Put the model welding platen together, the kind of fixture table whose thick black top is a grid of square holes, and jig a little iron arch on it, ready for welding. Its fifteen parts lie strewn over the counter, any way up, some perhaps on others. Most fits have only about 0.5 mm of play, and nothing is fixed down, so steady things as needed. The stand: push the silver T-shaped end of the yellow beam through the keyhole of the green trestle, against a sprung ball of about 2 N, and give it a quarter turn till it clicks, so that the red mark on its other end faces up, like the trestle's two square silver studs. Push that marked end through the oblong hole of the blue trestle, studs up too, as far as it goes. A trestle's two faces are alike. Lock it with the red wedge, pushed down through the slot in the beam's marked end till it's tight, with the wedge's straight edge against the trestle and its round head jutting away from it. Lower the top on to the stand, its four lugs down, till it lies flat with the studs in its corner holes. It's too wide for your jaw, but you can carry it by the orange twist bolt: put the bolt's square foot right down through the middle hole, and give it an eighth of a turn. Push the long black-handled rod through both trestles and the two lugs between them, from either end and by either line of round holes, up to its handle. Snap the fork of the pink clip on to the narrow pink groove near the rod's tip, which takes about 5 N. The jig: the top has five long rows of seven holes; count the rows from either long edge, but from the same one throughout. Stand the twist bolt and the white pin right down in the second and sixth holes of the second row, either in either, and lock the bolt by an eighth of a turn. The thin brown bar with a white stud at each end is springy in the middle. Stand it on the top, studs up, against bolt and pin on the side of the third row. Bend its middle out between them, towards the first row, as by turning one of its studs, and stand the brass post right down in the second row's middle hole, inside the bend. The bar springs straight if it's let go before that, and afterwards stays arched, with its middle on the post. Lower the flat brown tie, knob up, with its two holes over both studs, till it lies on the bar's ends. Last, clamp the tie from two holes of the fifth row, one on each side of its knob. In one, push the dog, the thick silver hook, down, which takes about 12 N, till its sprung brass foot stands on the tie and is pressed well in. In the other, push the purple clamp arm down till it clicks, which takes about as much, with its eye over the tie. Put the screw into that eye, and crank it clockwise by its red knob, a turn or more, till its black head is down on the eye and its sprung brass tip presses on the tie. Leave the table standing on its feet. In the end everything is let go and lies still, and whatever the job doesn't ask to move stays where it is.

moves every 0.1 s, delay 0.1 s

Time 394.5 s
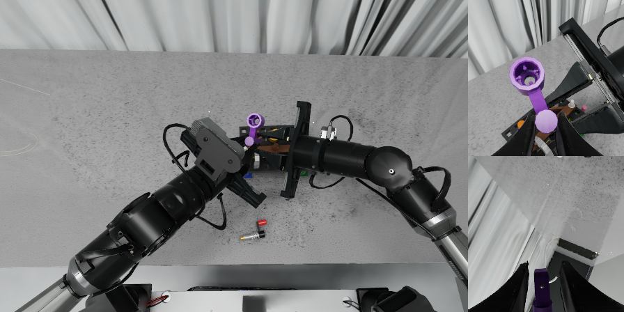C568 R512627308421548539484545412023 L506617304562536570573504432016

R524464494509498497515 L510507505495499503490
R522458499512498496515 L520510510490498504490
R518460501513499496507 L523511512488497505490
R518460502514500496513 L527515510487496506490
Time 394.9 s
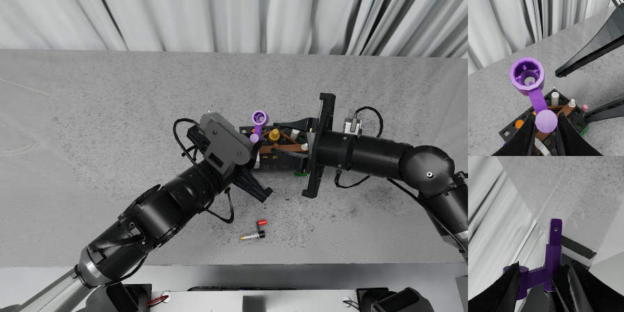C568 R518615307422546542488554417037 L510619308559543568575502434016

R519460502515500495513 L529517509486495507490
R520459503516501494507 L528517508486494507490
R521459502517501493513 L527520507486493507490
R523458501517502493513 L526522505486492508490
